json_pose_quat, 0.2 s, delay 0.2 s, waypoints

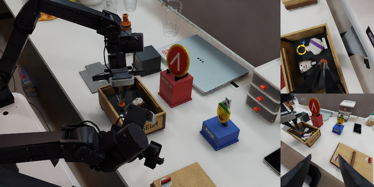R 222 -282 199, 77 37 -53, 43 -90 -1, 68. L 313 -12 98, -18 -46 -87, -93 37 0, 9. Camera -118 -784 890, 41 63 -66, 84 -55 0
{"right": {"position": [0.222, -0.282, 0.199], "rotation": [0.110, -0.853, -0.191, -0.474], "gripper": 0.068}, "left": {"position": [0.313, -0.012, 0.098], "rotation": [0.212, 0.543, -0.800, 0.144], "gripper": 0.009}}

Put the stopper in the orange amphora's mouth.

{"right": {"position": [0.222, -0.281, 0.199], "rotation": [0.108, -0.853, -0.193, -0.472]}, "left": {"position": [0.321, 0.018, 0.128], "rotation": [0.204, 0.606, -0.752, 0.162], "gripper": 0.000}}
